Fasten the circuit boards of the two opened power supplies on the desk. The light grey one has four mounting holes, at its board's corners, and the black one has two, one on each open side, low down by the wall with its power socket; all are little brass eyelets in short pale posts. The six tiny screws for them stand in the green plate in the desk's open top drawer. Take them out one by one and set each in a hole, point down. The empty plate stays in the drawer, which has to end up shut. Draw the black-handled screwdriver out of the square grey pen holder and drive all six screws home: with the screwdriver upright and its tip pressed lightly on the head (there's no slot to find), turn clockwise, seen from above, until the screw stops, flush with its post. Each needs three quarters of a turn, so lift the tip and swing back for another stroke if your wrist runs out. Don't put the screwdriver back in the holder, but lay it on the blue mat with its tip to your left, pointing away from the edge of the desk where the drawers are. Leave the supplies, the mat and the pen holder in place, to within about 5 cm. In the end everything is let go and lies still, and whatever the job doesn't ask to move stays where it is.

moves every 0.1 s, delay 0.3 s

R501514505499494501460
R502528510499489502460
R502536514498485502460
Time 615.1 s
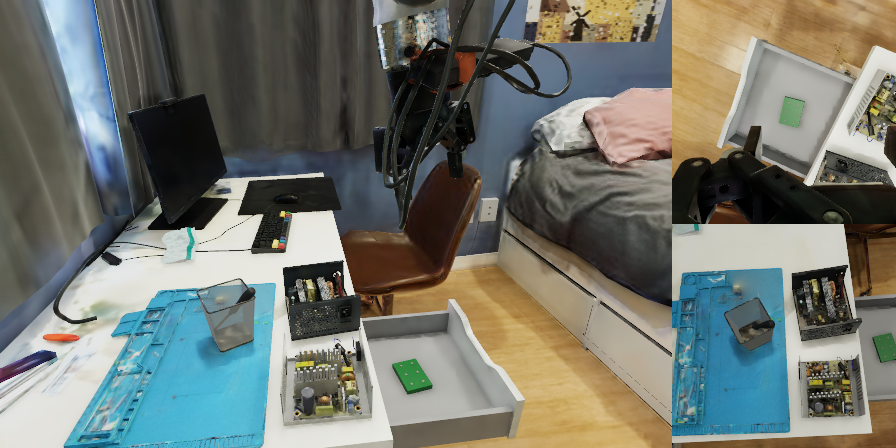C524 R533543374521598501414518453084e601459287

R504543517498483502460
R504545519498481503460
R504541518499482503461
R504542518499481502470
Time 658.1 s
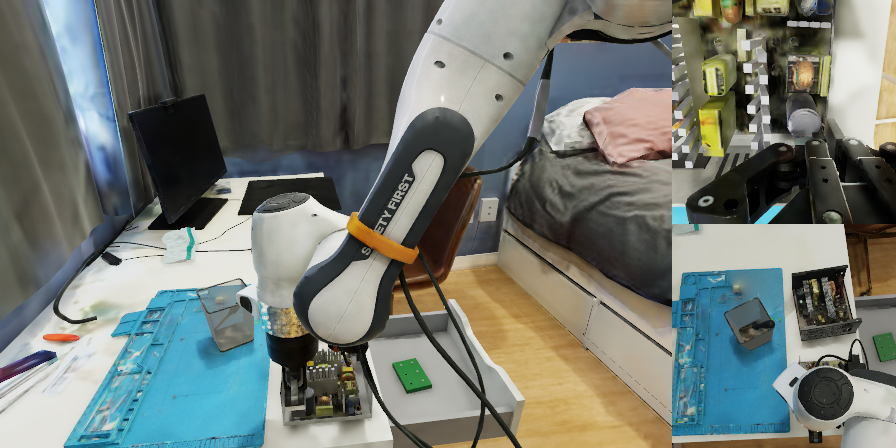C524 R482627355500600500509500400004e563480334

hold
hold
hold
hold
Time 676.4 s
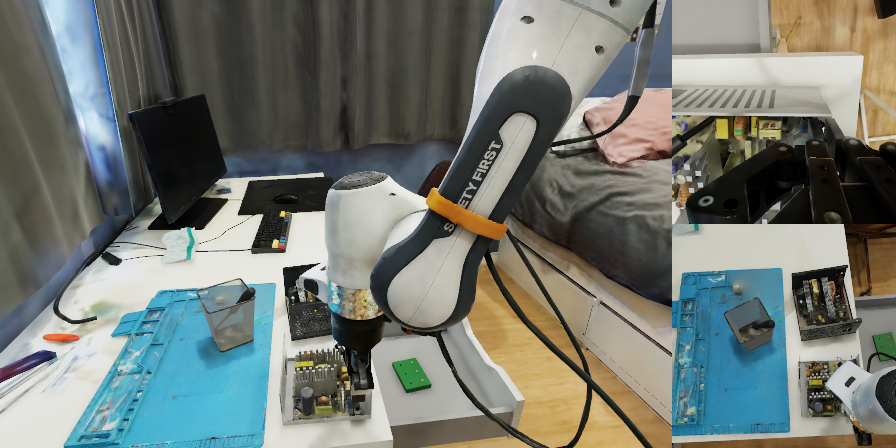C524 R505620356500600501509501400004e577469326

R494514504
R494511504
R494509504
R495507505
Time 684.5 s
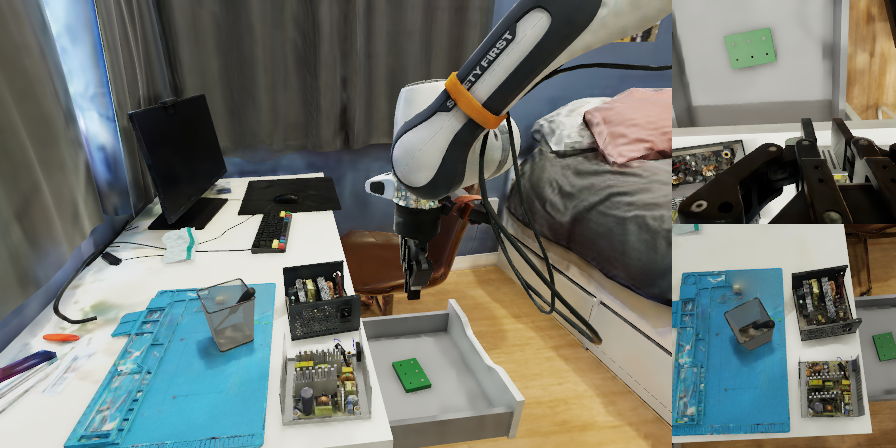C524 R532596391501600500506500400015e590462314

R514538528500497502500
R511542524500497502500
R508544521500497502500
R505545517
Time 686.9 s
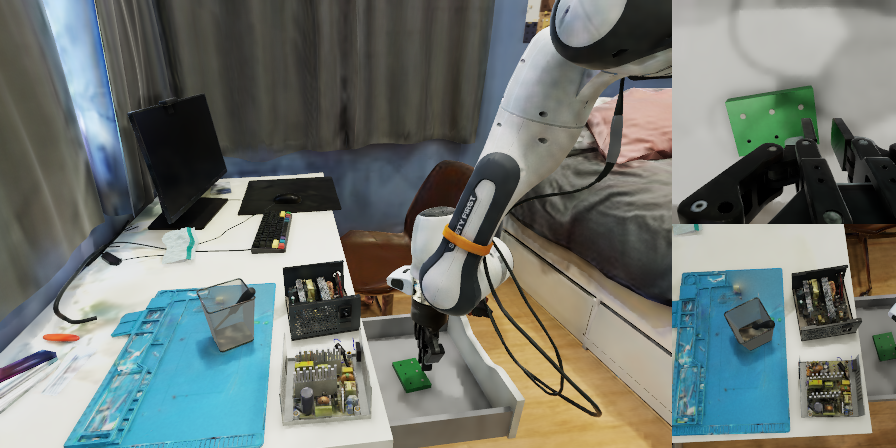C524 R544651404500600498509498400015e582490357

R497495508
R497495508
R498496506
R499497504
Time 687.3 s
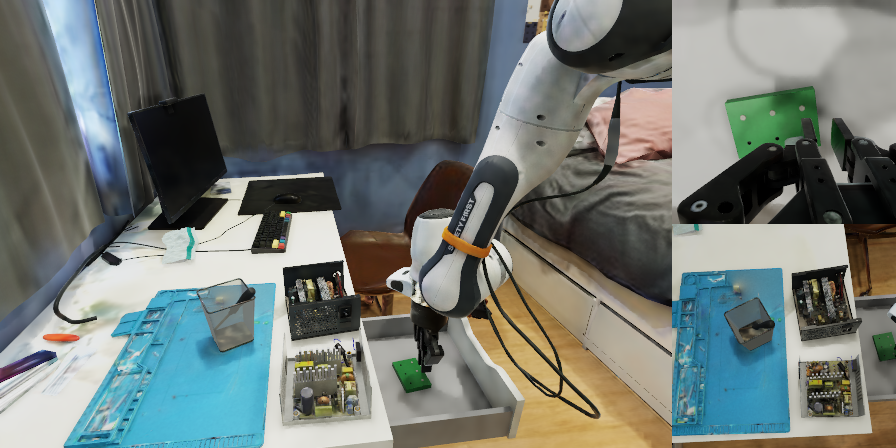C524 R544652404500600498509498400015e581491358

R500497501
R501498500
R501498499
R501498499
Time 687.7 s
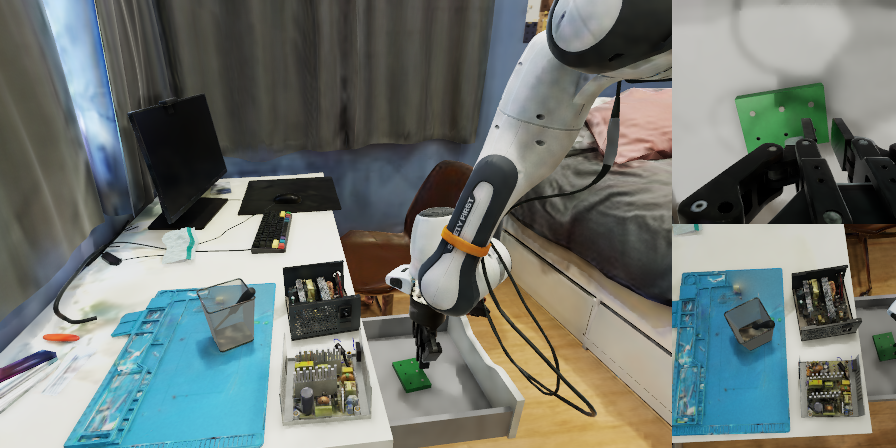C524 R543651406499600499508499400015e581491358

R501498499
R501498499
R501498499
R501498499
R501498499
R501499498
R501499498
R501500498
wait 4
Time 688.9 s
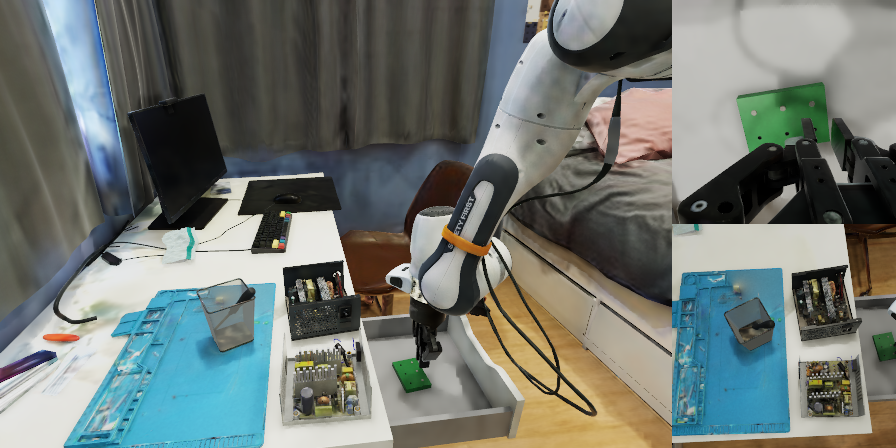C524 R543651406499600500508500400015e581491358

hold
R500510500
R499519500
R499523501
R497527501
R496528503
R495526505
R494524507
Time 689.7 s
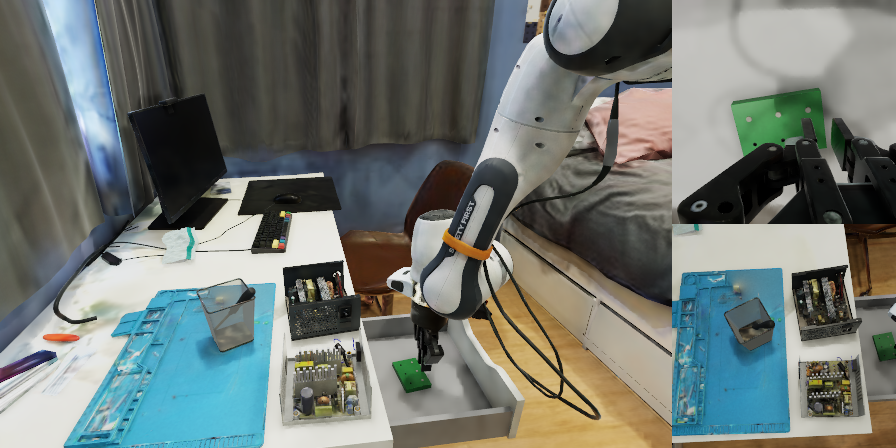C524 R544652405500600500508500400015e581492358

R494521507
R495519507
R495517507
R495516506
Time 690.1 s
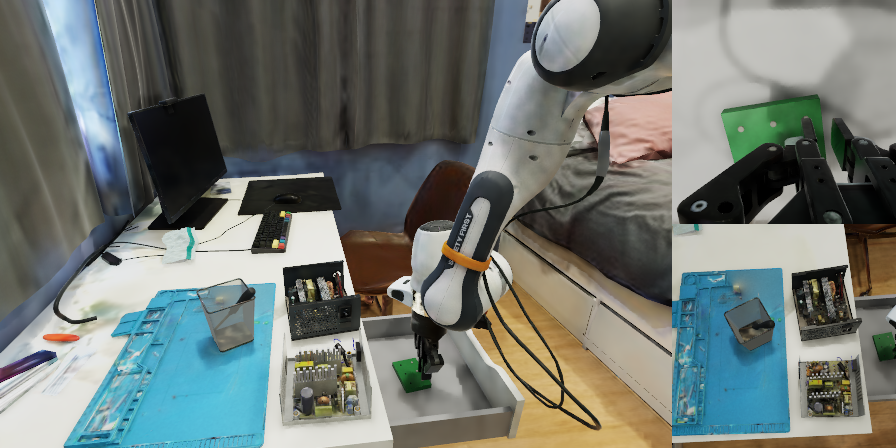C524 R544658404500600499508499400015e579495360

R495515506
R495514506
R495513506
R496512506
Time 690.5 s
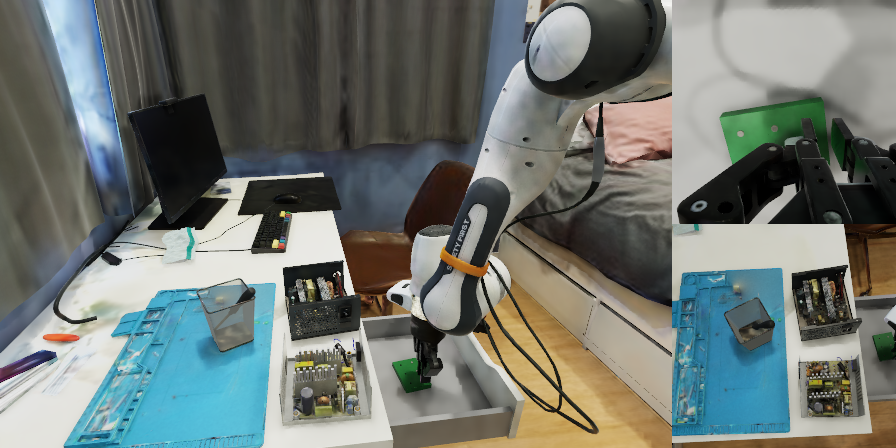C524 R544660404500600499508499400015e578498361

R496512505
R496511505
R496511505
R495510505
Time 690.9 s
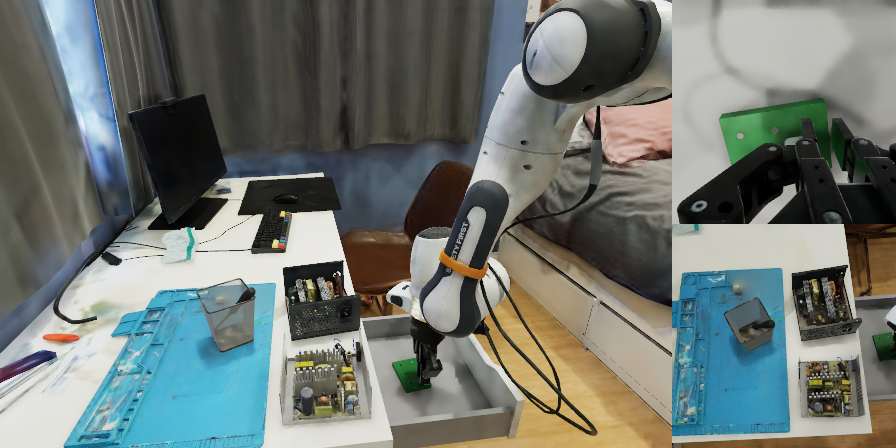C524 R544661405500600499508499400015e578498362

R495510505
R496509504
R498507503
R499504502
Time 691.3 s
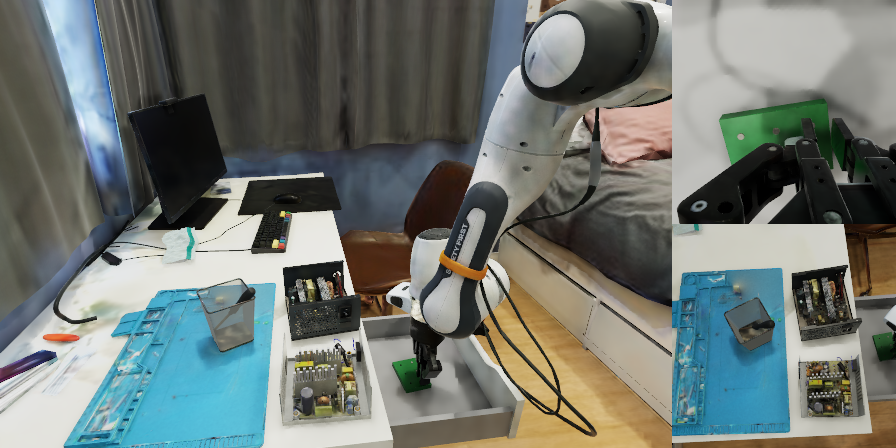C524 R544662405500600499508499400015e578499362

hold
hold
hold
hold
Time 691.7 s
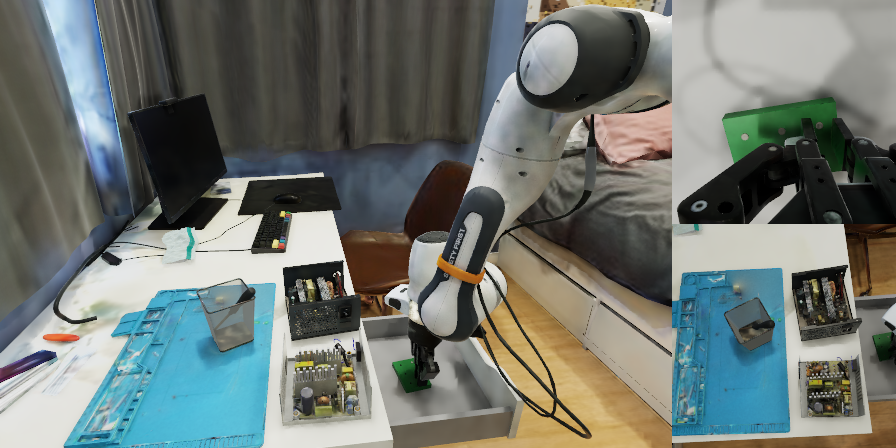C524 R543664406500600500508500400015e577501363

R501501499500500500486
R501501499500500500486
R501501499500500499488
R501501497
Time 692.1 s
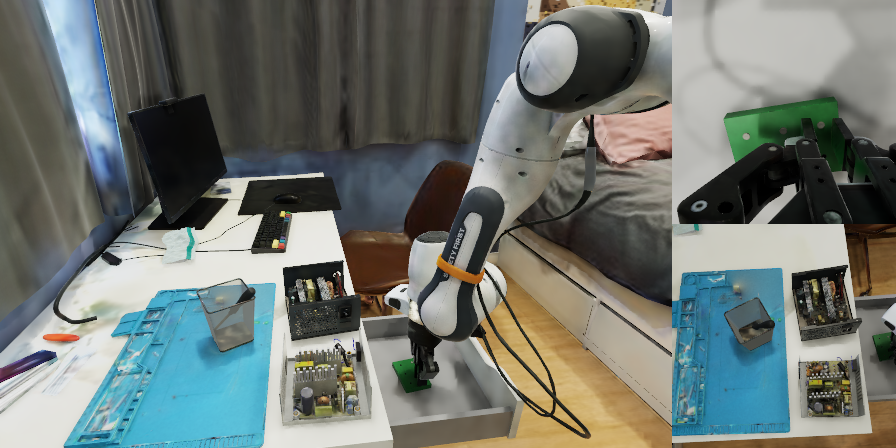C524 R543664406499600500508500400014e577501363

R501501497
R501501497
R501501497
R501501497
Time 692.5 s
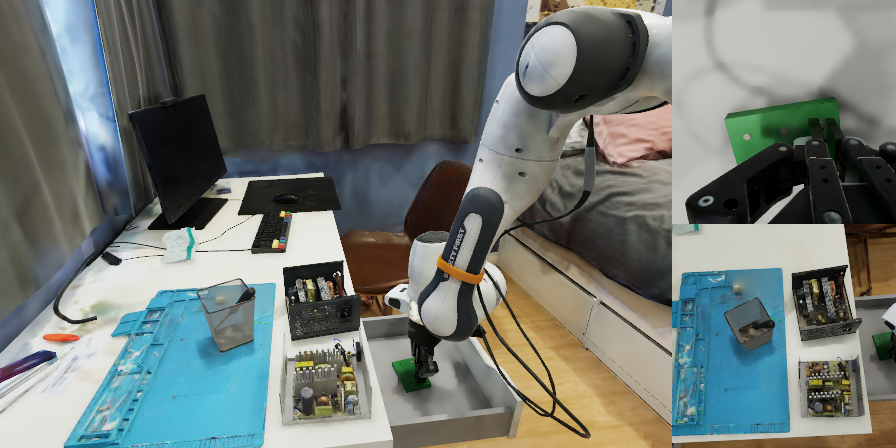C524 R543664407500600500508500400004e577501363

R501501497
R501501497
R501500497
R501499496
R502496495
R502493495
R502482495
R502471496
R501449496
R501429496
R504414494
R508429491
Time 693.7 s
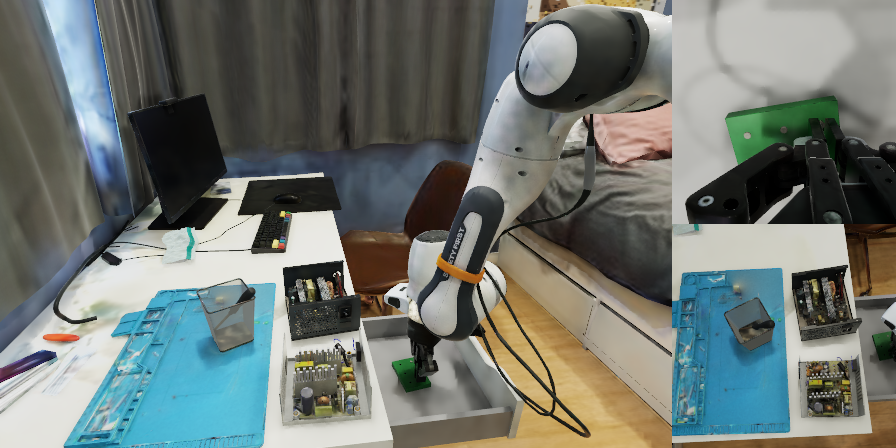C524 R542662407499600501508501400004e577499362

R511429488
R512429485497500499497
R510423485497499500497
R508416485497498499497
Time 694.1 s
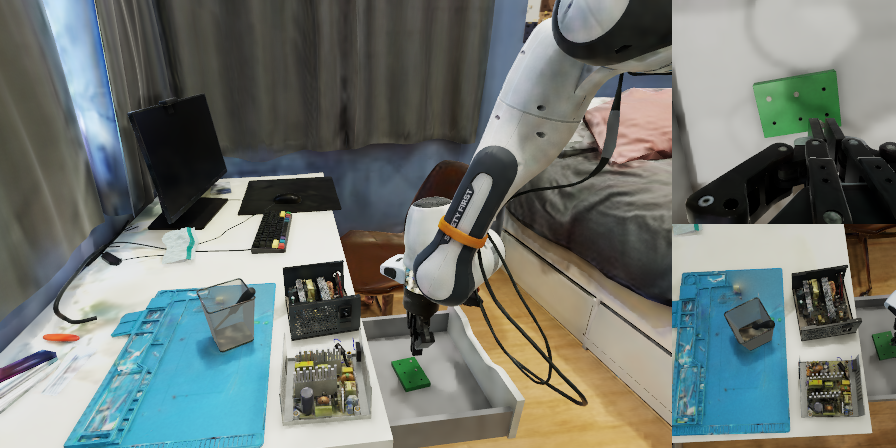C524 R540645410499600502508503400004e582488355

R507413484497498499497
R498416480498497499497
R489420477498497499497
R480437474498497499497
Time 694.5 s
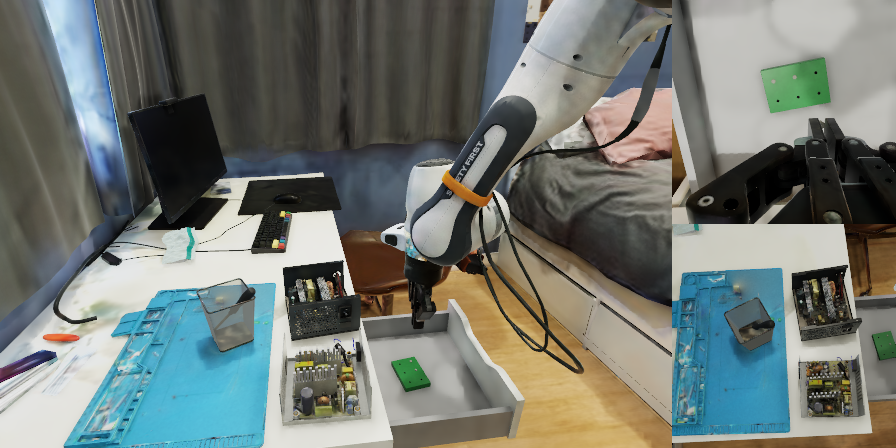C524 R539626410499600502506502400004e587477345

R474453474498497499497
R472465475497497499497
R467478477497499498497
R462485478497500499497
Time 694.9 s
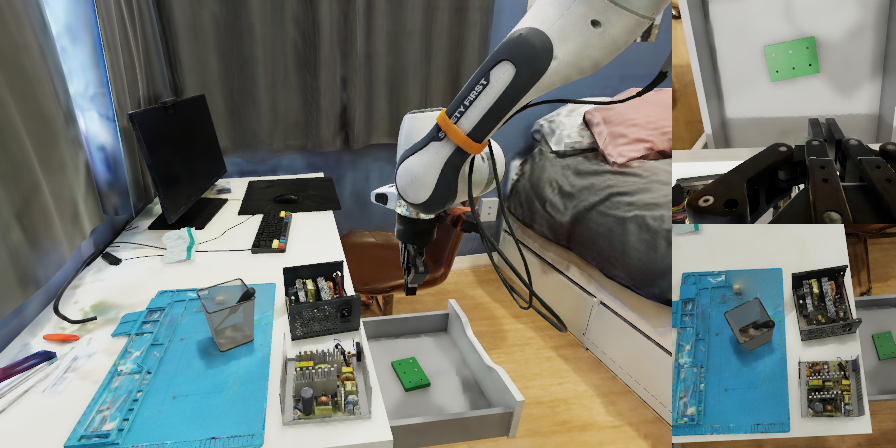C524 R533605408499600502506502400004e589468332

R460489480497500499497
R458495481497500498497
R459500483497500498497
R462504485497500498497
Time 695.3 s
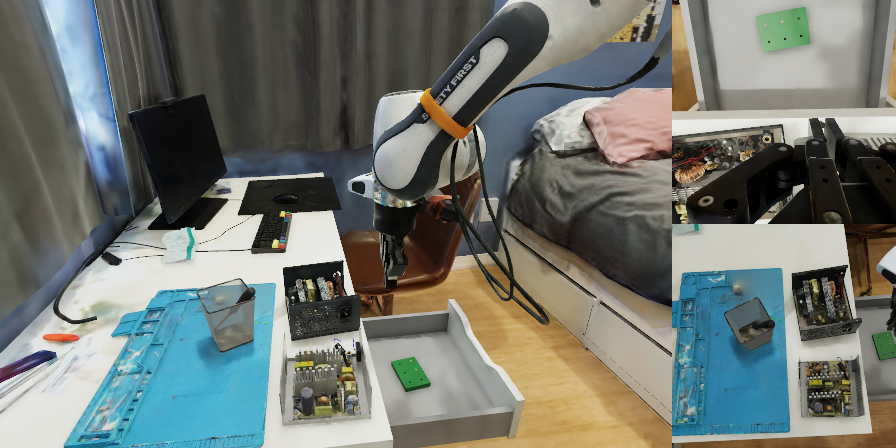C524 R522599403498600502508502400004e587467329

R472504489497499498497
R482509492498499498497
R489511494498499498497
R492512494498500498497
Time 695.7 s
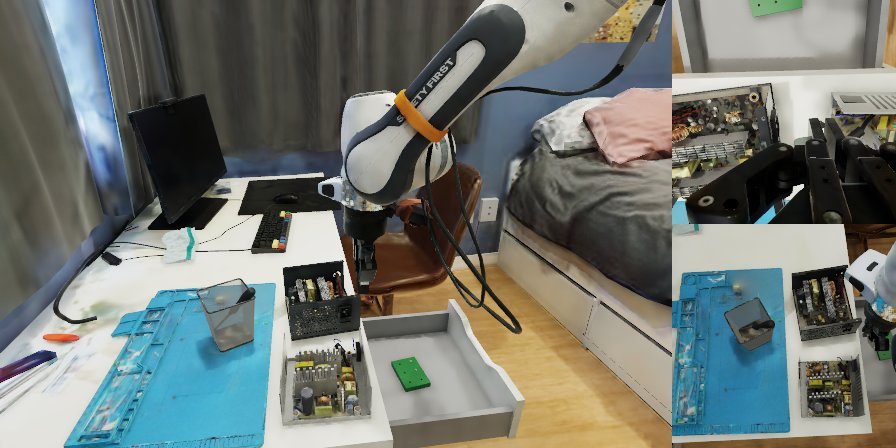C524 R508600399498600502508502400004e583469331

R493511495
R493509496
R494507497
R495505498
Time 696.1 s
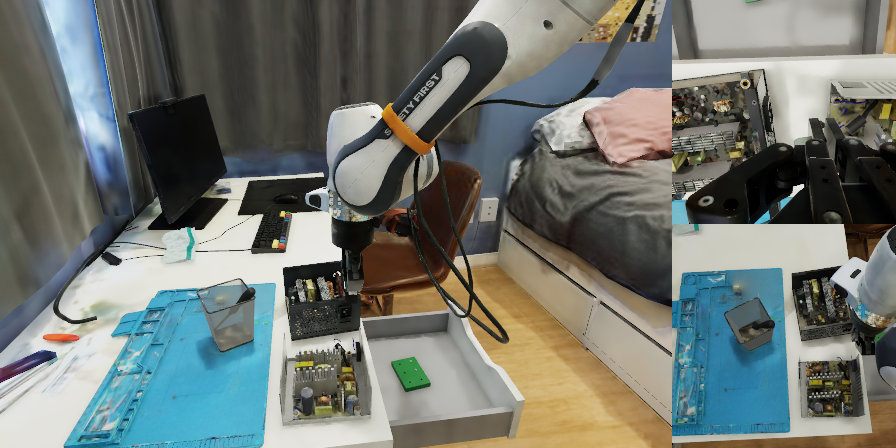C524 R504604397499600500508500400004e581472335

R496504498
R496504498
R496503498
R498500498
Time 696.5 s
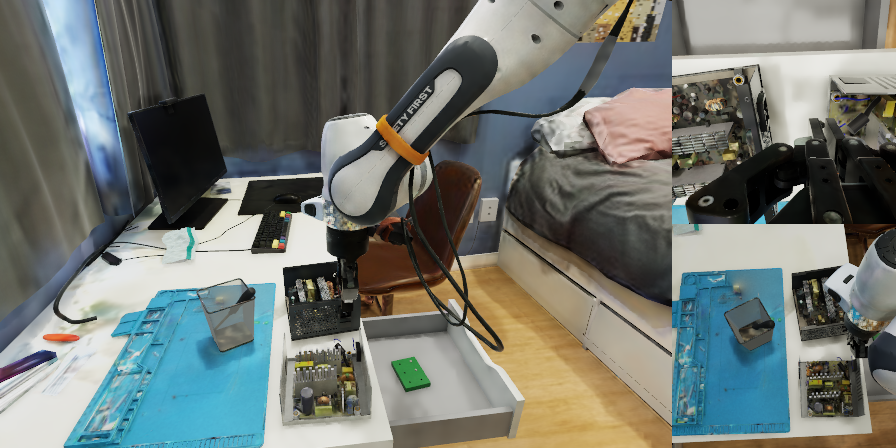C524 R502608396499600499507499400004e579474337

R499498499
R500496499
R500495499
R501495499
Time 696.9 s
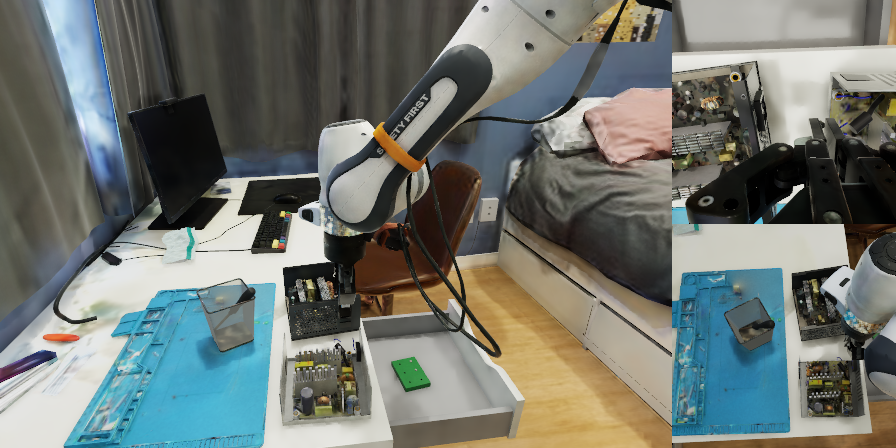C524 R501610396499600499507499400004e578475339

R501495499
R501495499
R502495499
R503496499
R503496499
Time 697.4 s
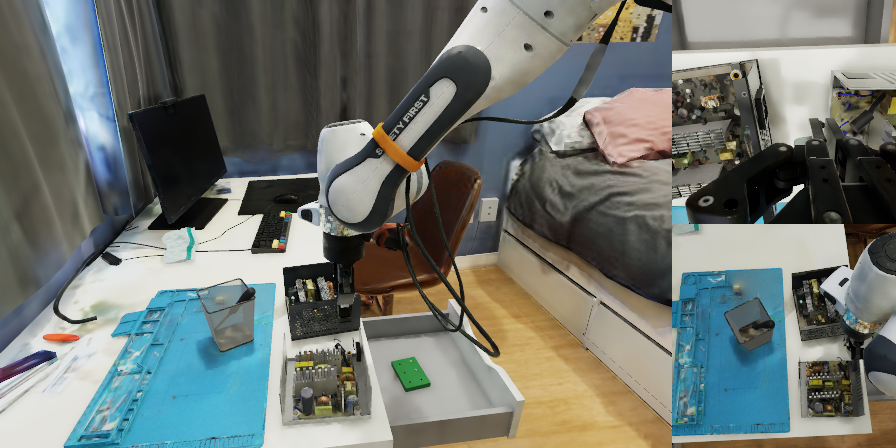C524 R500610396499600499507499400004e578475339

R503497498
R504498498
R504499497
R504500497
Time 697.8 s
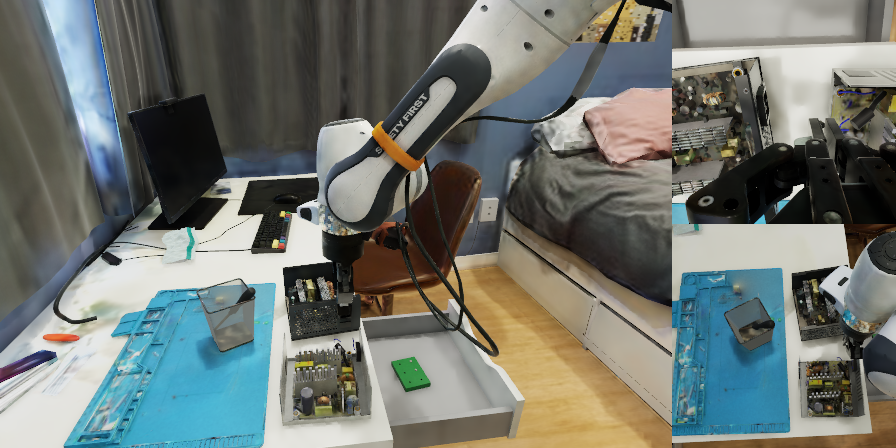C524 R500609397499600500507500400004e578475339

R503500497
R502500498
hold
hold
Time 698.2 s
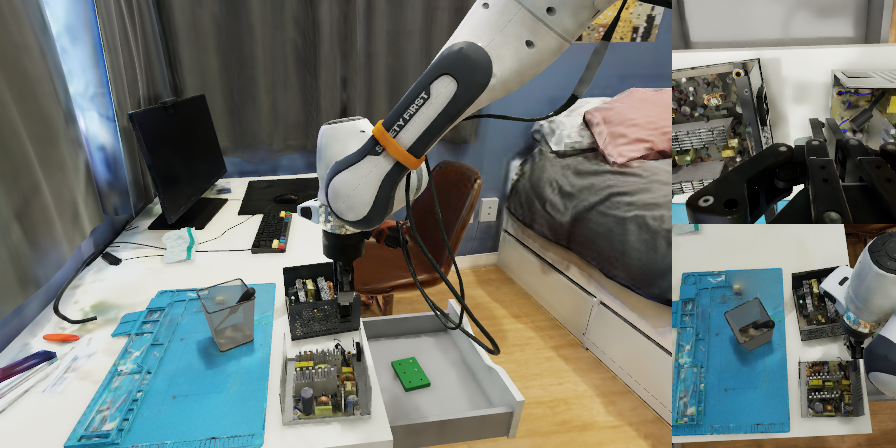C524 R501609396499600500508500400004e578475338

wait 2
R501506489
R502511477
R501520475
R499525479
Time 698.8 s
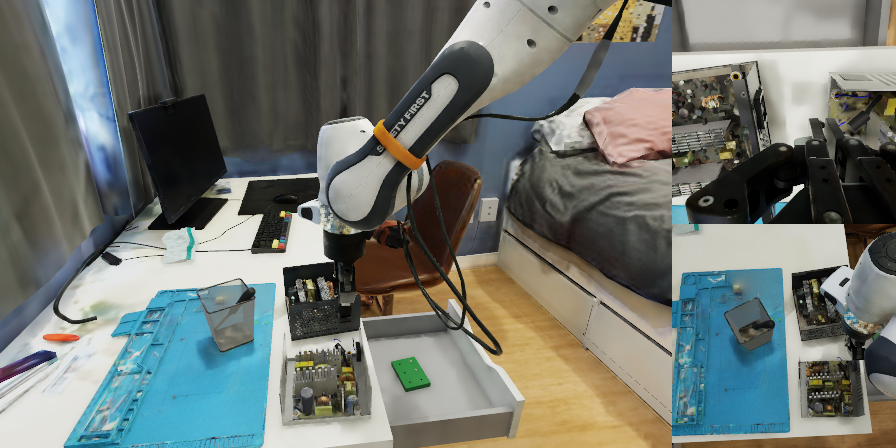C524 R501609396500600500508500400004e578474338

R497521489
R496522497502502502497
R494523502502502502497
R492524504501502502497
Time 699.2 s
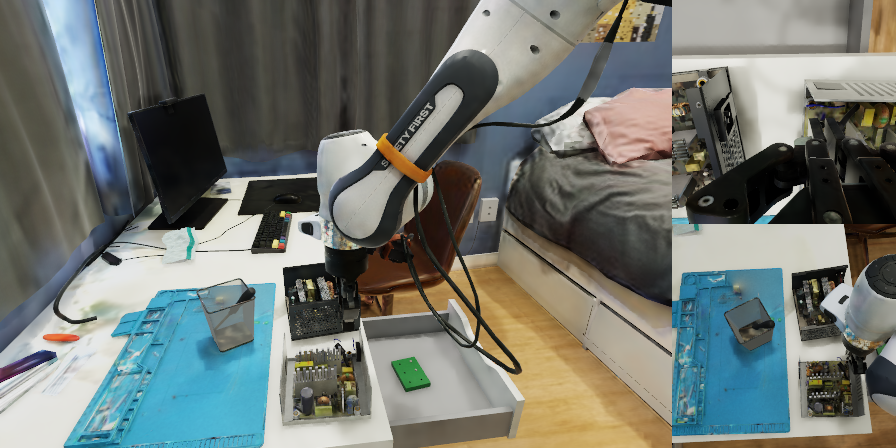C524 R503614389502600498509498400004e577474337

R491523503501502502497
R490521503500502503497
R490519504501502503497
R489517505501502503497
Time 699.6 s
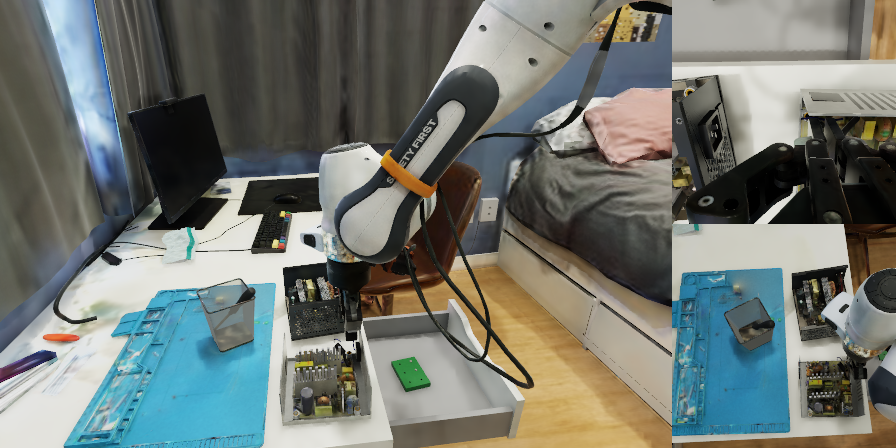C524 R504618388502600499509499400004e576476338

R489515505501502503497
R489515504500502503497
R489514504500502503497
R489512505
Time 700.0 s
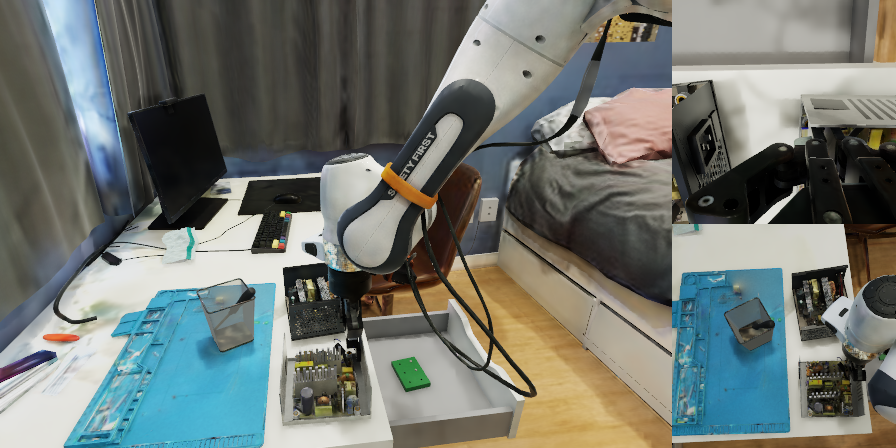C524 R504622388502600499509499400004e575477340

R489510505
R488508506
R488508505
R489507505
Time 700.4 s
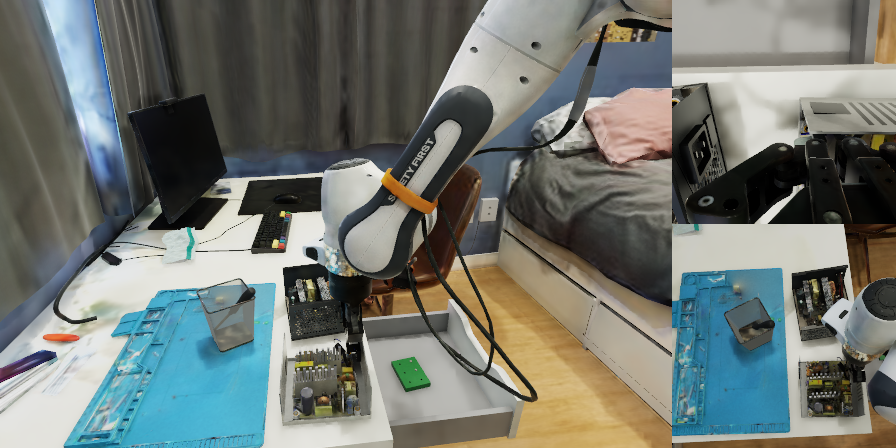C524 R504624387502600499509499400004e574478341

R489507505
R491507504
R493505503
R496503502
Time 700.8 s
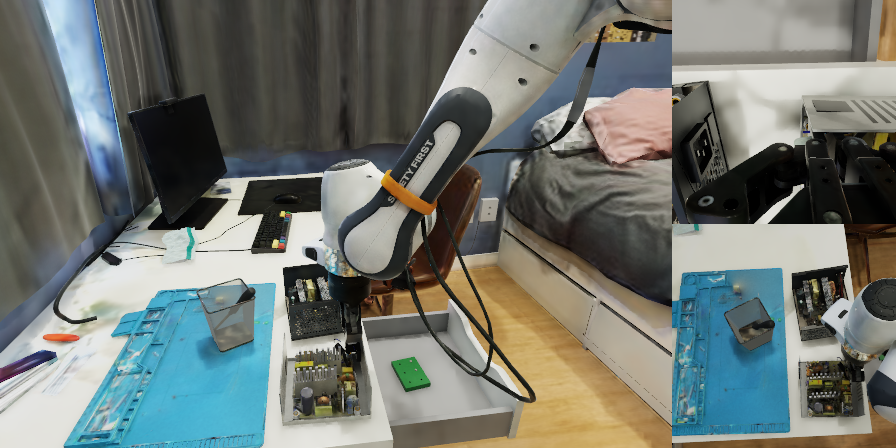C524 R503624388501600499508499400004e574479342

R498501501
hold
R501498500
R501498499
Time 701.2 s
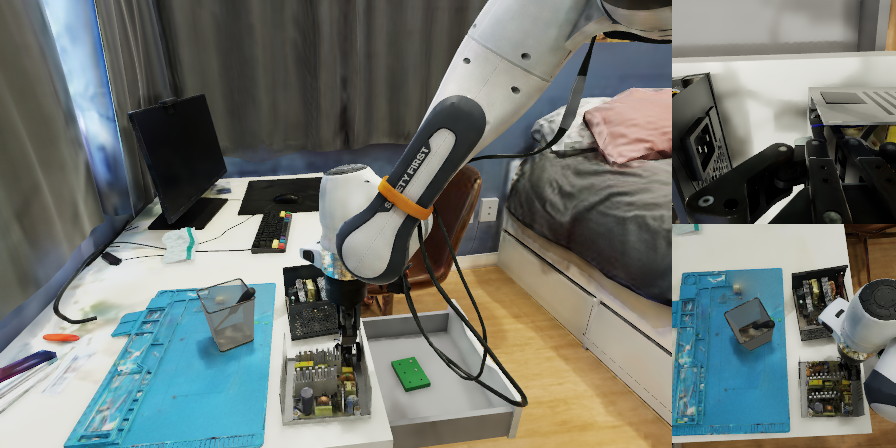C524 R501626389500600499507499400004e573480343

R501498499
R501498499
R501498499
R502498499
R502498500
R502498500
R502498500
R502498499
R502499499
R502499499
R502500499
R502500498
R502500498
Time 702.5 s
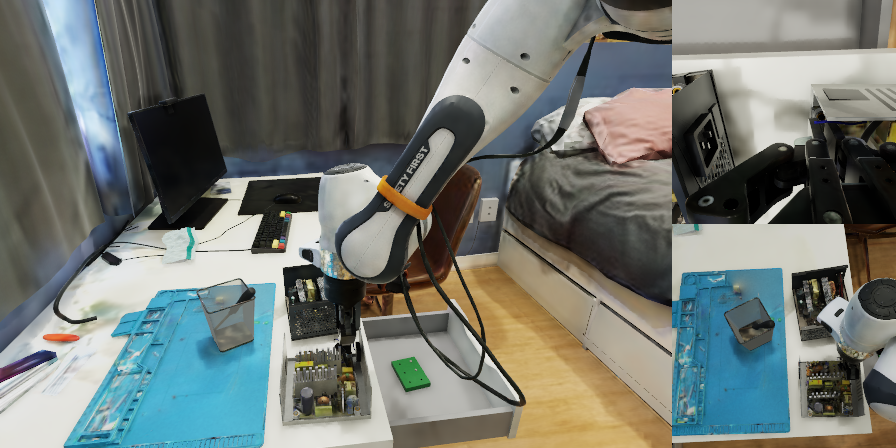C524 R501626389499600499507500400004e573481343

R502500499
hold
hold
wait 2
R501502500
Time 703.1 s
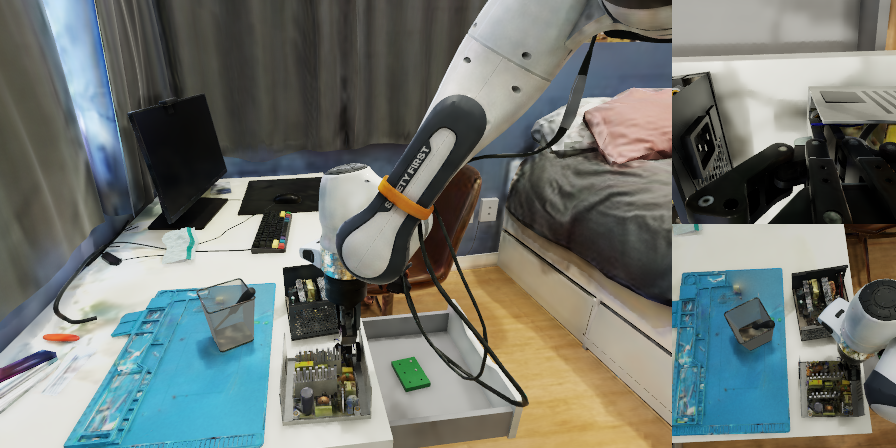C524 R501626388500600499507499400004e573480343

R502503499
R501504499
R500504500
R499504500
R498505501
R498505501
R498505501
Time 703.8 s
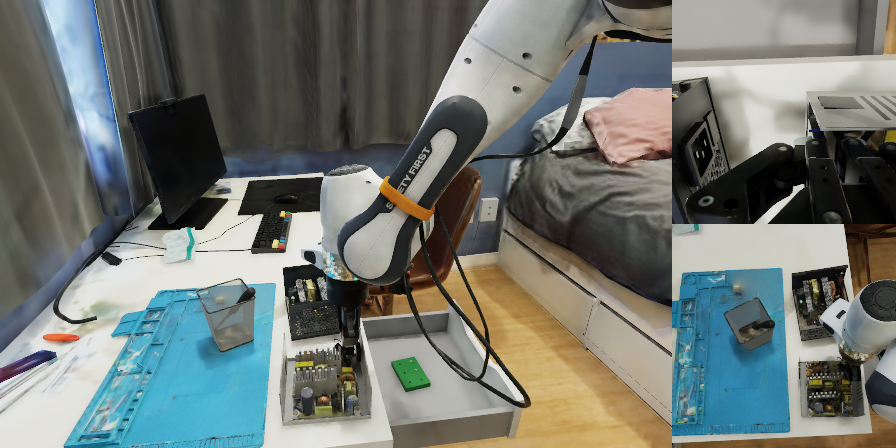C524 R502626388500600499507499400004e574480343

R498505501
R498505501
R498505500
R498505500
R498505499
R498505499
R499501499
R500498498
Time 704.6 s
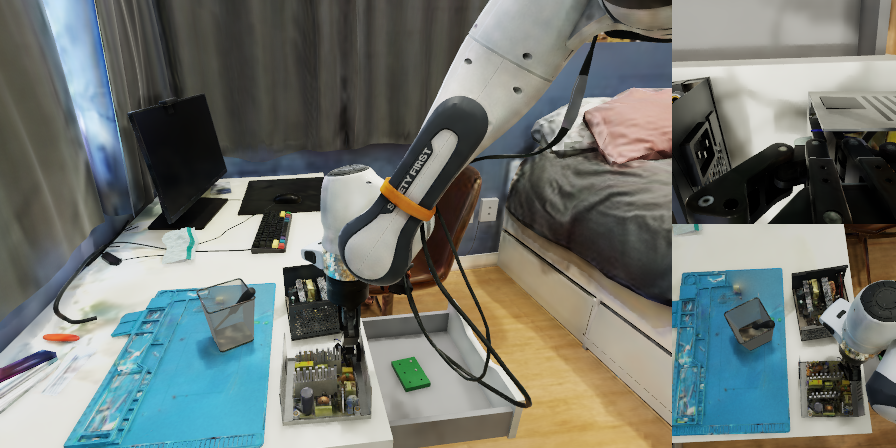C524 R502626389500600500507500400004e574480343

R498498499
R497498500
R497498500
R497498500
R497498500
R497498500
R497498500
R497498500
R497498500
R497498500
R498499500
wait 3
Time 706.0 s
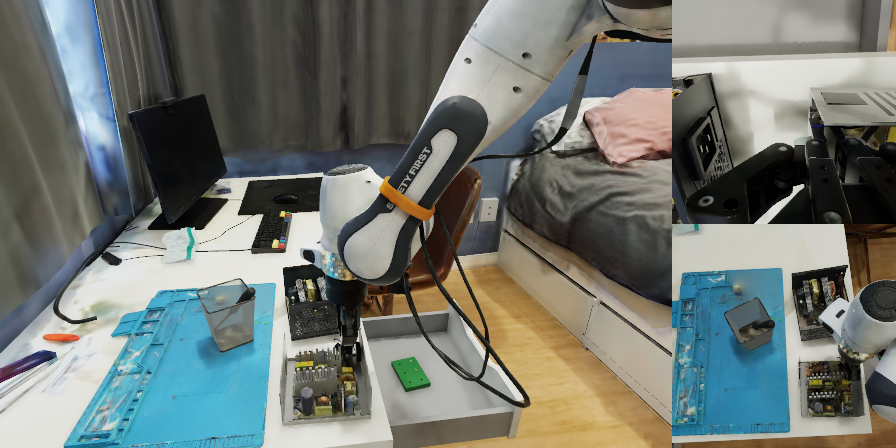C524 R501626389499600500508500400004e573480343

hold
hold
hold
hold
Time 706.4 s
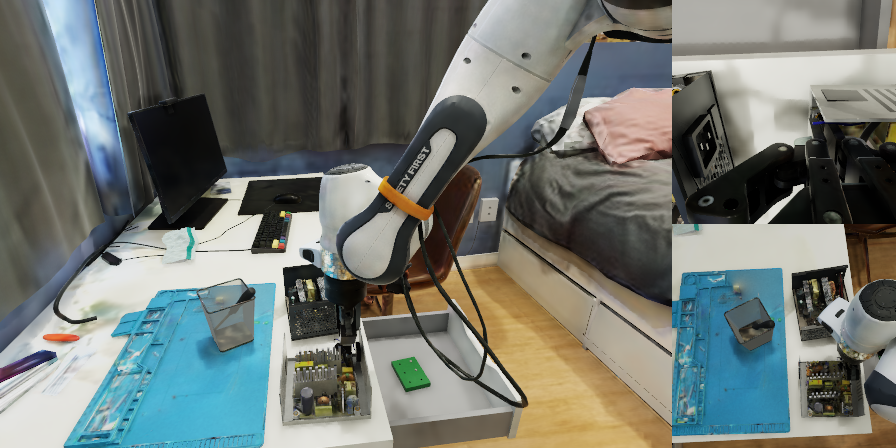C524 R501626389499600500507500400004e573480343

hold
R501499500
hold
hold
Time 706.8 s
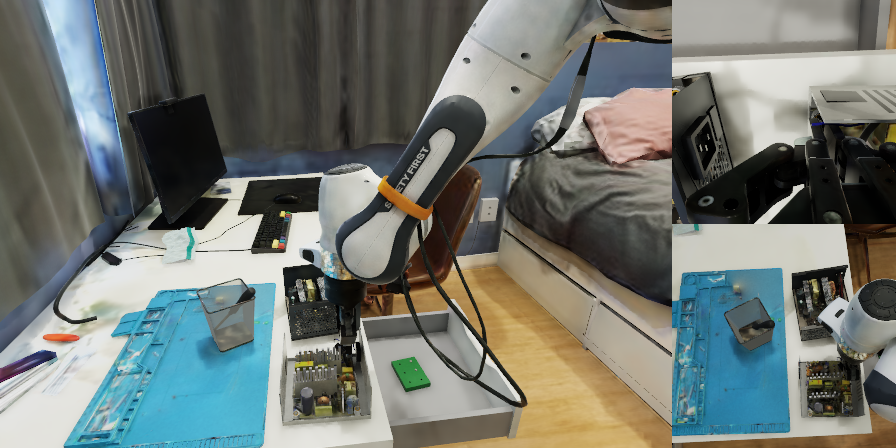C524 R501626389500600499507499400004e573480343

hold
hold
R501500500
R502500500
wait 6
R501501499
R502502498
R502503498
R501504499
R500504500
R500505500
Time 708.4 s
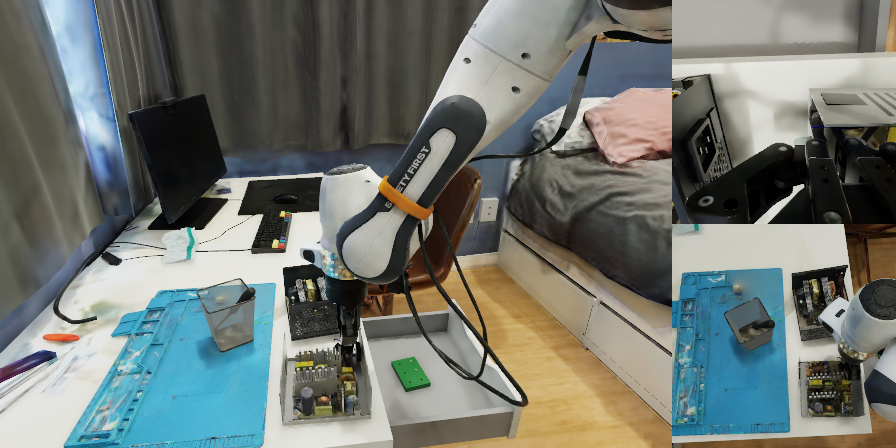C524 R502626388500600499507499400004e573480343

R500505500
R500505500
R500505500
R500505500
R500505500
R500505500
R500505500
R500505500
R500501500
R501498499
R499498500
R497498501
R497498502
R497498502
R497498502
R497498501
R497498501
R497498502
R497498502
R497498502
R497498501
R498498501
R498499501
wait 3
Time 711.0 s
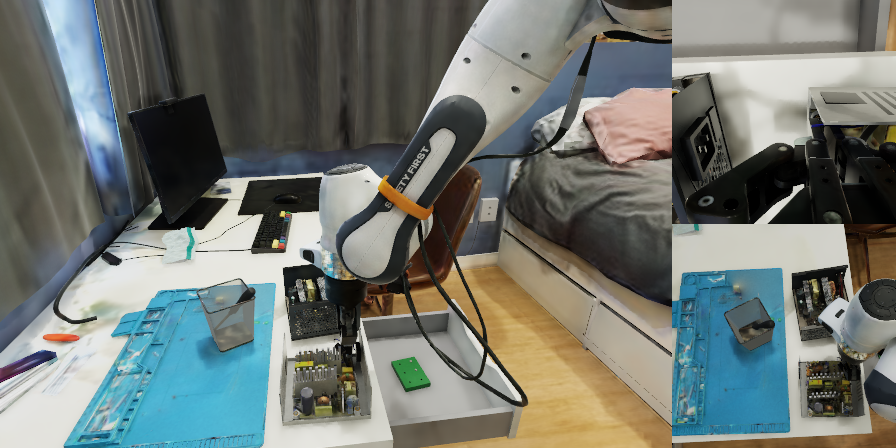C524 R502626388500600499508499400004e573480343

hold
R501501499
R502503499
R502504499
R502505499
R501504499
R501504500
R501504500
R501504500
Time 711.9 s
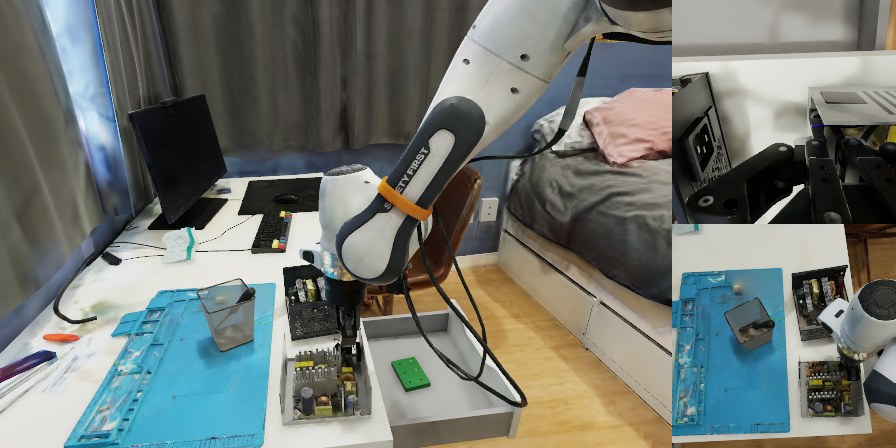C524 R501626388500600499507499400004e573481344

R501504500
R501504500
R501504500
R500503499
hold
R500500500
hold
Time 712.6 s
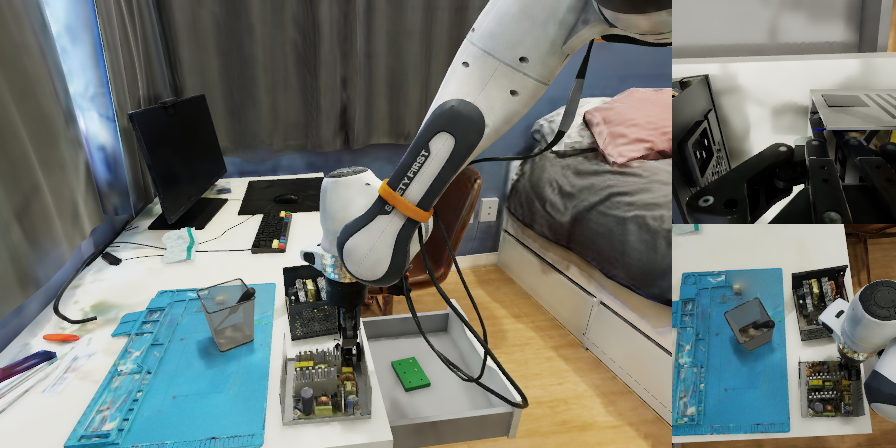C524 R502627389499600499508499400004e573481344

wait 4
R500499500500500500514
R500499500500500500511
R500498500500500500510
R501496500
R501487501
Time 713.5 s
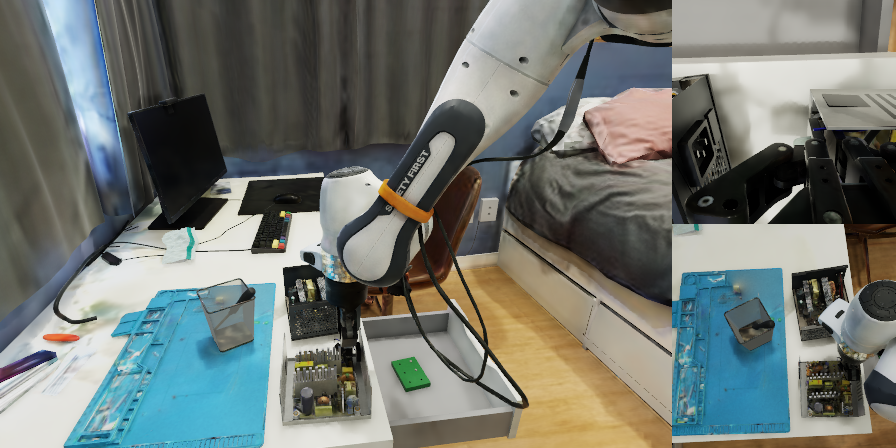C524 R501627389499600499508499400009e573481344

R501479501
R501460501
R502443500
R505434499499505499500
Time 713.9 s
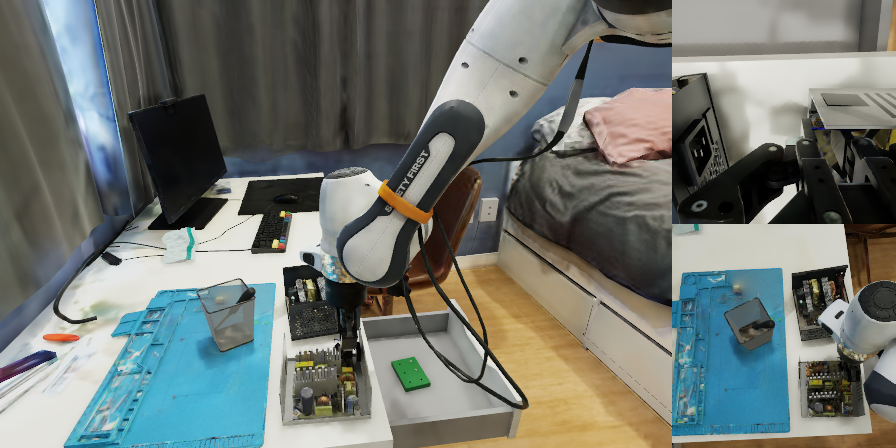C524 R501627388499600499508499400015e573481344

R509432498499508498500
R514440498498514498500
R517450497498520498500
R521459499498525498500
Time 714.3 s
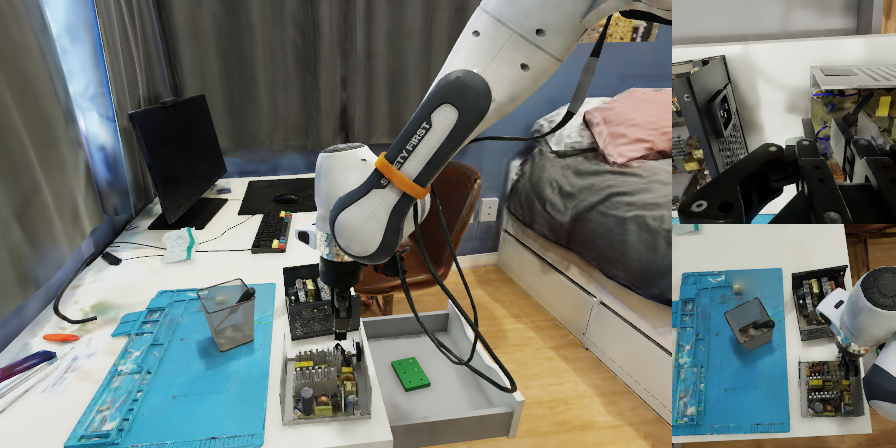C524 R499618390498600501505501400015e575477340

R523466499497527499500
R527472502497527499500
R531475504497527498500
R535479507498528498500
